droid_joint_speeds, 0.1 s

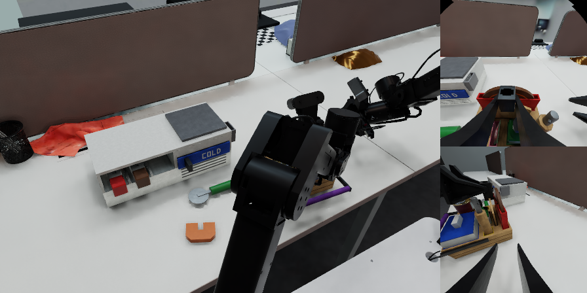R joints -20 105 55 -11 -71 -61, 385 -259 104, 43 86 -28, 89 -45 0, 33. L joints -61 121 79 25 -56 -14, 385 -98 152, 97 -9 -24, -9 -100 1, 26. Camera -113 349 631, 68 -35 -65, -45 -89 0

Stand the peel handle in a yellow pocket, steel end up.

[0.00, 0.00, 0.00, 0.00, 0.00, 0.00, 0.62, 0.00, 0.04, -0.03, 0.06, 0.00, 0.00, 1.00]
